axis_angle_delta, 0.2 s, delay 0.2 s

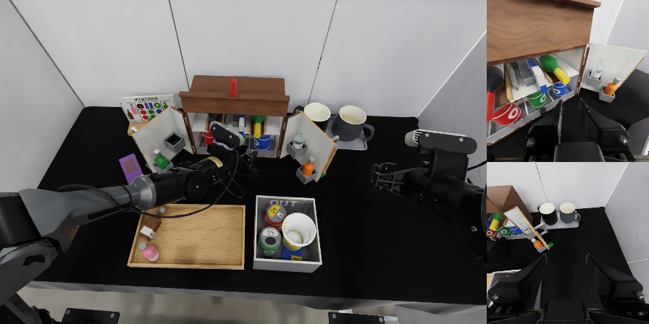R 282 -340 235, 72 -7 -69, -12 -99 -2, 70. L 410 -55 127, 70 -56 -45, -60 -80 7, 27. Camera 21 -49 638, 57 1 -82, 2 -100 0

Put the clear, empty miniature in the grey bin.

right position: 0.0 0.0 0.0; gripper: 7.0
left position: -2.3 -6.0 1.9; rotation: -0.07 0.30 -0.95 9.0; gripper: 3.3
